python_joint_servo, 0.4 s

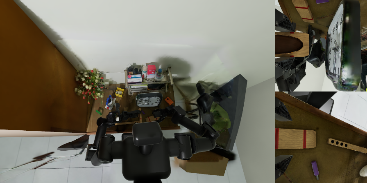R joints -6 -60 39 -132 13 30 68, 235 -134 57, -13 42 -90, 95 30 0, 74. L joints 16 28 -1 -116 142 61 43, 261 17 189, 15 -94 -30, 26 -25 93, 54. Camera 72 40 1344, 33 -1 -94, -4 -100 0
right.servo_j([-0.107, -1.047, 0.688, -2.305, 0.226, 0.520, 1.183])
right.gripper.move(0.074)
left.servo_j([0.278, 0.484, -0.011, -2.018, 2.484, 1.070, 0.749])
left.gripper.move(0.054)

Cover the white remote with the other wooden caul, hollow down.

right.servo_j([-0.104, -1.029, 0.706, -2.274, 0.240, 0.515, 1.165])
left.gripper.move(0.013)
